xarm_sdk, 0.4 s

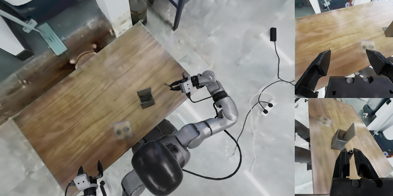R 199 -250 191, 44 76 -48, 89 -28 37, 14. L 156 283 191, 75 -29 -59, -34 -94 3, 80. Camera 140 -46 965, 12 -10 -99, -63 -77 0
right.set_servo_cartesian([198.8, -249.5, 190.6, 142.6, -52.5, 103.8])
right.set_gripper_position(144)
left.set_servo_cartesian([156.2, 283.4, 191.3, 176.7, -53.5, -17.1])
left.set_gripper_position(850)

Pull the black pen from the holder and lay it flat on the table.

right.set_servo_cartesian([199.5, -253.8, 158.0, 146.5, -34.9, 109.3])
right.set_gripper_position(0)
